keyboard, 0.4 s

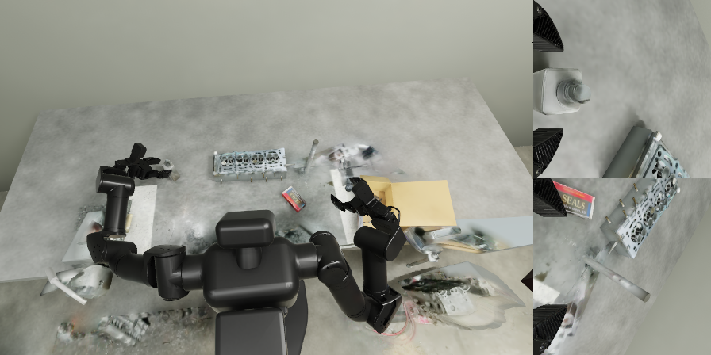R 278 1013 509, -39 55 74, 75 -27 60, 91. L -510 1161 705, 47 71 53, 75 0 -67, 80. Camera 1277, -2 88 48, 100 2 0

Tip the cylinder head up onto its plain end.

R> a20 f2 w9 i3 q3 l4 x5 L> a6 r16 s8
